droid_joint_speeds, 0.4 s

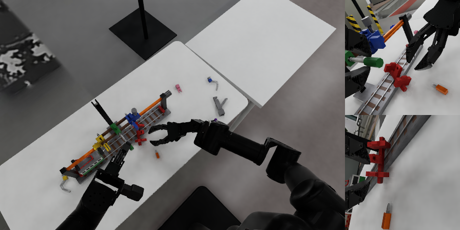R joints 174 -150 -159 -92 -179 -16 -35, 531 -126 66, 56 62 -55, -82 53 -23, 31. L joints -105 26 -144 -102 -7 12 9, 539 -11 179, 46 -65 -60, 2 69 -73, 16. Camera 242 6 1053, 28 -27 -92, -69 -72 0

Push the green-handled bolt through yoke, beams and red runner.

[-0.01, -0.26, -0.20, 0.19, 0.24, 0.07, -0.24, 0.64, 0.00, 0.00, 0.00, 0.00, 0.00, 0.00, 0.00, 1.00]
